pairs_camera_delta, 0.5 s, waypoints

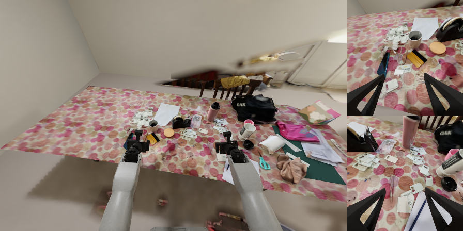R 340 192 838, 5 -12 99, 99 -10 -6, 89. L -224 176 826, -6 -15 99, 99 10 8, 89. Base. Camera 882, 1 -69 -72

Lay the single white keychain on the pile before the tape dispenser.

base forward=+22 left=+11 turn_left=+0.0
